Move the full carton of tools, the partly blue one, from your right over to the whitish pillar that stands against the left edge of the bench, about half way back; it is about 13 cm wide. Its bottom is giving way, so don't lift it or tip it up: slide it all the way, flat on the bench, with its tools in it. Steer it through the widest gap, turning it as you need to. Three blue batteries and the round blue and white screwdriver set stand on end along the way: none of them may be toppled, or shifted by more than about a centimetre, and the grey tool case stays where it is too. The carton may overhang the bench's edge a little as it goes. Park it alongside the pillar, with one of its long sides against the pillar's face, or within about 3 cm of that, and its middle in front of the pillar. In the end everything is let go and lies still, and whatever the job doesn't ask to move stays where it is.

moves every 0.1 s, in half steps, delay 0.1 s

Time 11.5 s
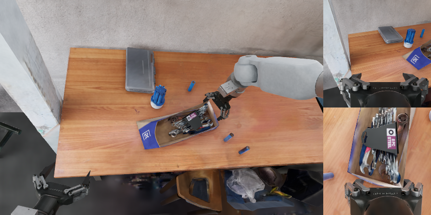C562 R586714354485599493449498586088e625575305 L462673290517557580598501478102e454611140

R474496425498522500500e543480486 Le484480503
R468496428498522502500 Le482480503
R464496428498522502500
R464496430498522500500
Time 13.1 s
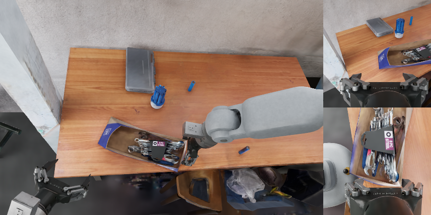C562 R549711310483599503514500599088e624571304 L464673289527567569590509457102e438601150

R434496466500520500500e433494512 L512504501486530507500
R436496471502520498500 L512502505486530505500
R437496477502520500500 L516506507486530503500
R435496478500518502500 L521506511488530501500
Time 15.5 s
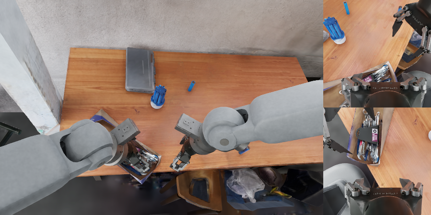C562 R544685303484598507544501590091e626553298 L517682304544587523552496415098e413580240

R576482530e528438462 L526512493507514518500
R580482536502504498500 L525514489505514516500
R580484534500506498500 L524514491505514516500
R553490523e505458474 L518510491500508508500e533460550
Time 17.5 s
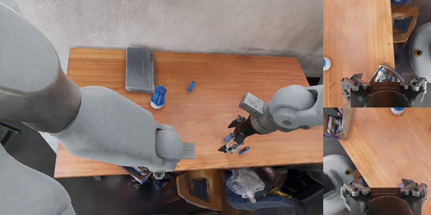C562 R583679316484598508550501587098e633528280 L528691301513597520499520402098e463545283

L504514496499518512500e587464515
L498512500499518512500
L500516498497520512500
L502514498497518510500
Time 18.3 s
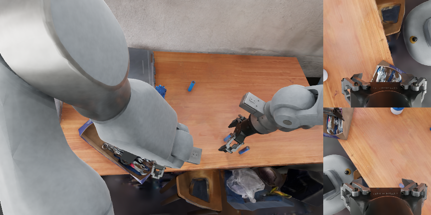C562 R583679316484598508550501587098e633528280 L528694301505599516479517404098e478540286

L502504496
L502504496
L502504496
L500504496
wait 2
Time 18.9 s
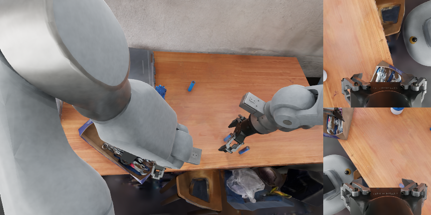C562 R583679316484598508550501587098e633528280 L528694301505599516479517404098e480542287

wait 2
L498516494489498511500
L495530486475494521500
L502536498479494519500
L502536506485494515500
L500548504490496509500
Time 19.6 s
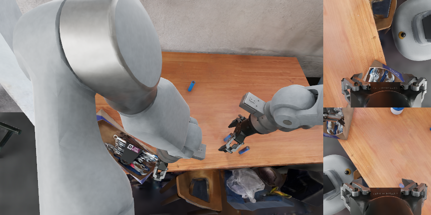C562 R583679316484598508550501587098e633528280 L527701297492600500482498402098e488547291

L500558508
L494562504e493562524
L494558500e487562521
L478536499
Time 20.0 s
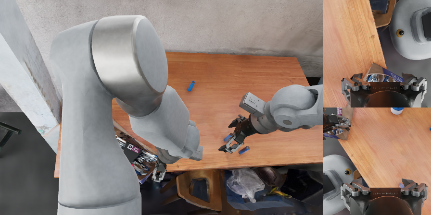C562 R583679316484598508550501587098e633528280 L526714297491600498482497402098e490556295

L464516498
L449500489502508502500
L436494473500516504500
L426494464498520506500
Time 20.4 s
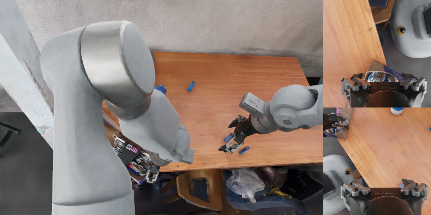C562 R583679316484598508550501587098e633528280 L519715296491600501476499403098e486558295

L422496462498522506500e465488490
L444498473498514506500e468496494
L441498479498514506500
L431498480500520508500
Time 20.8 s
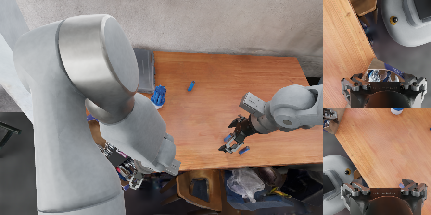C562 R583679316484598508550501587098e633528280 L509715292490599502462498408098e481555294

L435498484500512508500
L437496487498514506495e471492492
L429496492498520504495e461488488
L438496493500512506500
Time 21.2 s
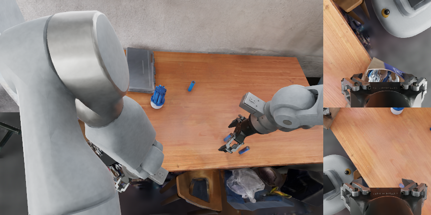C562 R583679316484598508550501587098e633528280 L496714290487599504449497414097e478553292

L440496499500512504500
L432496506500520502500
L434496510500512504500e461492486
L437496519500510504500e453496485
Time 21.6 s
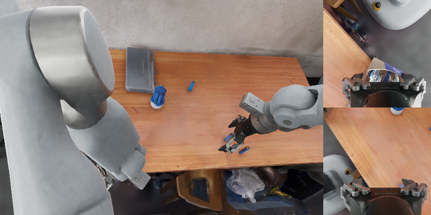C562 R583679316484598508550501587098e633528280 L485714290486599505440496420095e474550290

L438498529500514502500
L442496531502510504500
L442496543504508504500e471494488
L445496553504512502500e465496486
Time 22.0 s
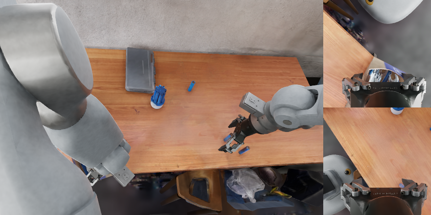C562 R583678316484598508550501587098e633528280 L477714293487599505433495426096e469549288

L453496551504508504500
L500500500500500500500
L500500500
L504500498
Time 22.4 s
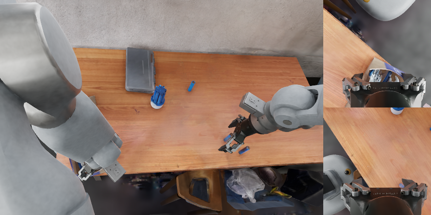C562 R583678316484598508550501587098e633528280 L474714295487599505431495428094e467549287

hold
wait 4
L490498493500506500500
L479496485502510502500
L467496480502508502500
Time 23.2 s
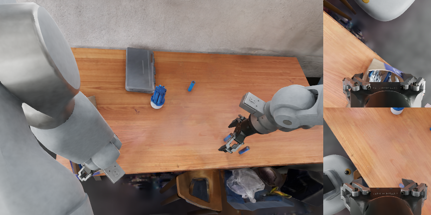C562 R583678316484598508550501587098e633528280 L473713295488599507428496431094e466549286

L459496476502508504500e475496487
L458496498502508504500e479496489
L463496524500508504500
L469496548500506504500
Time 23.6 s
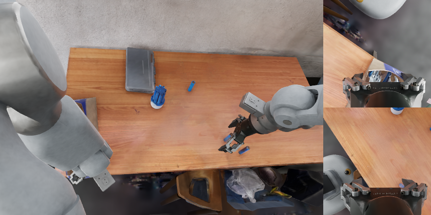C562 R583678316484598508550501587098e633528280 L468713293489599508423496436094e463548285

L467496562504504504500
L472494572506504502500e492500496
L478494569504504502500
L482494571504504502500
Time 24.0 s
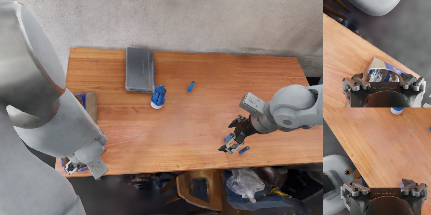C562 R583678316484598508550501587098e633528280 L463713302488599507421495438095e463548285

L486494571506506502500
L488494573506506502500
L488496571504506500500e492508500
L490494569506504500500e490510501
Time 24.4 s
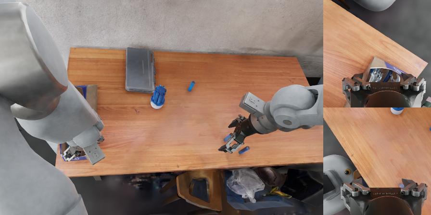C562 R583678316484598508550501587098e633528280 L460713312488599507419494442095e464549285

L490494565506502500500
L508486532
L522478505
L524456495
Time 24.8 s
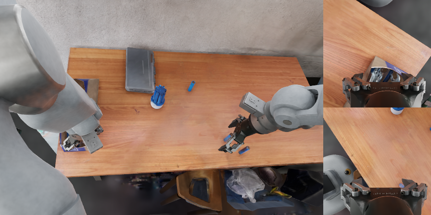C562 R583678316484598508550501587098e633528280 L461710319488599510418496442094e463547284

L514440491
L504428492502500498500e477442453
L501428488502500496500e469444444
L500446472507498482500
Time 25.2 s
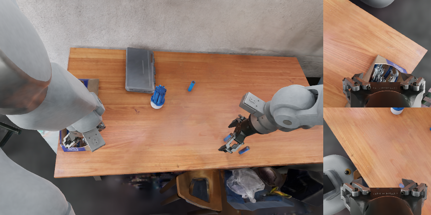C562 R583678316484598508550501587098e633528280 L462697317489599511418497443094e458538276

L496462460510496469500
L487480443508492467500
L491482450510492467500
L496490466505496480500
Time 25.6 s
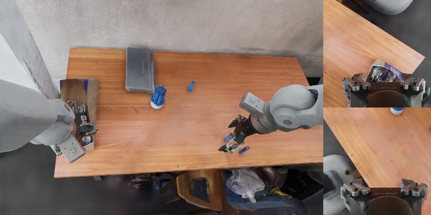C562 R583678316484598508550501587098e633528280 L461691309511597519422521441094e445533261

L494494472505496484500
L499490476507498480500
L490494466505494480500
L497494484503496488500e470508462
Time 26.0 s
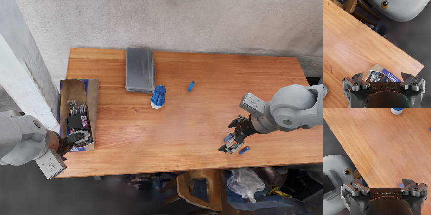C562 R583678316484598508550501587098e633528280 L460690304524594523427533440094e436534251

L497496486503498490500e474508469
L499496488503498488500
L495498484501498490500
L495496490504498492500
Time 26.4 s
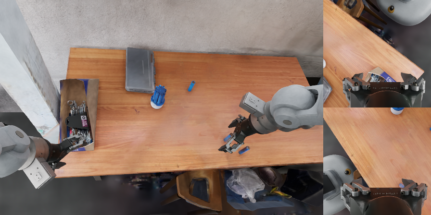C562 R583678316484598508550501587098e633528280 L460689300531592525430539440094e431535245

L495496490504498492500
L495496488504498492500
L495496490504498492500
L498498494
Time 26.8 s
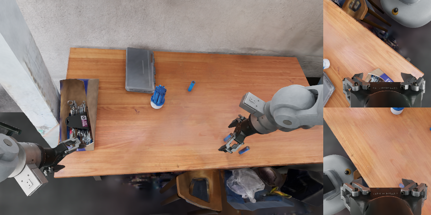C562 R583678316484598508550501587098e633528280 L460688298536589527433545441094e429536241

hold
hold
hold
hold
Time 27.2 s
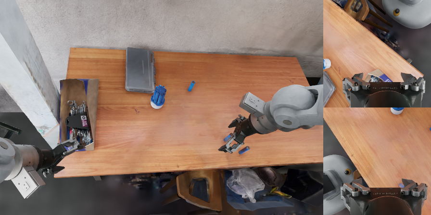C562 R583678316484598508550501587098e633528280 L460688298536589528434546440094e428536240

hold
hold
hold
hold
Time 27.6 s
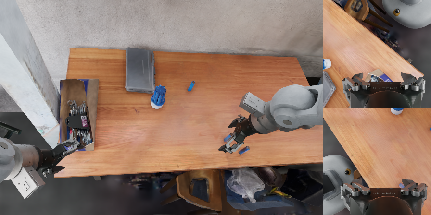C562 R583678316484598508550501587098e633528280 L460688298536589528434546440094e428536240

hold
hold
hold
hold
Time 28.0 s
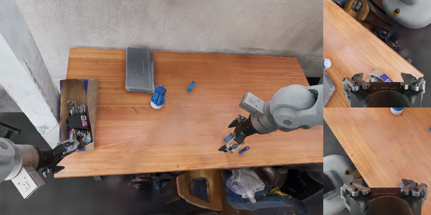C562 R583678316484598508550501587098e633528280 L460688298536589528434546440094e428536240

hold
hold
hold
hold
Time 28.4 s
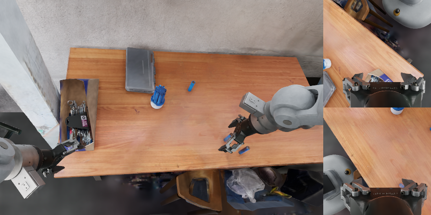C562 R583678316484598508550501587098e633528280 L460688298536589528434546440094e428536240

done
